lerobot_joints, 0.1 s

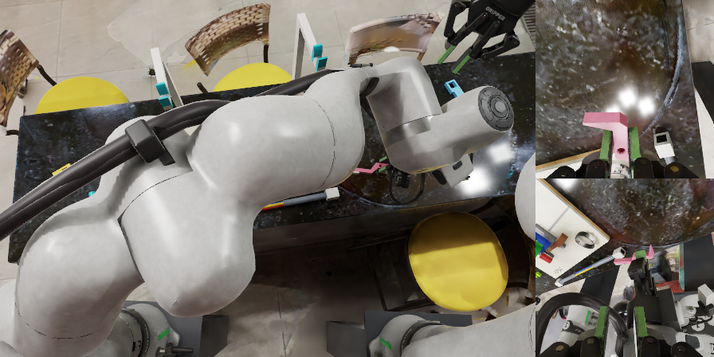R joints 8 14 -20 -94 23 80 12, 520 -312 322, -35 39 -85, -46 -86 -20, 21. L joints -43 38 -18 -90 25 119 26, 391 -245 106, 11 17 -98, -99 11 -9, 12. Camera 75 5 917, 32 2 -95, 4 -100 -1
{"right_j1.pos": 7.6, "right_j2.pos": 14.4, "right_j3.pos": -20.4, "right_j4.pos": -93.5, "right_j5.pos": 22.6, "right_j6.pos": 80.4, "right_j7.pos": 12.0, "right_grip.pos": 25, "left_j1.pos": -43.0, "left_j2.pos": 38.2, "left_j3.pos": -18.1, "left_j4.pos": -89.5, "left_j5.pos": 25.0, "left_j6.pos": 118.5, "left_j7.pos": 25.9, "left_grip.pos": 14}

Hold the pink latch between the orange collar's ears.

{"right_j1.pos": 7.6, "right_j2.pos": 14.4, "right_j3.pos": -20.4, "right_j4.pos": -93.5, "right_j5.pos": 22.6, "right_j6.pos": 80.4, "right_j7.pos": 12.0, "right_grip.pos": 25, "left_j1.pos": -41.0, "left_j2.pos": 30.0, "left_j3.pos": -17.5, "left_j4.pos": -100.1, "left_j5.pos": 21.8, "left_j6.pos": 125.5, "left_j7.pos": 13.7, "left_grip.pos": 0}
